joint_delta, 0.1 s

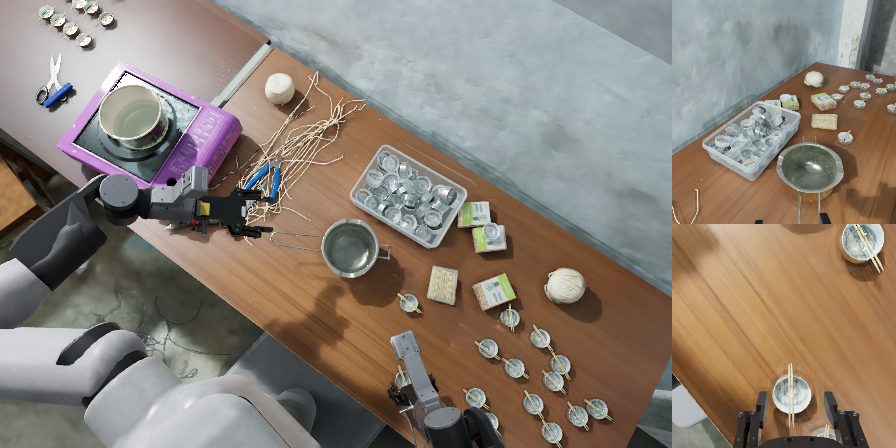R joints 48 62 -85 -127 70 60 -15, 260 -125 33, 12 22 -97, 87 -49 -1, 54. L joints 65 47 -43 -118 -42 1 -48, 298 309 177, 64 -63 -44, -71 -71 -1, 55. Camera 202 28 1034, 20 19 -96, 68 -73 0

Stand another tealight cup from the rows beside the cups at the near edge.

R549584498485430488634499 L500500500500500500500502
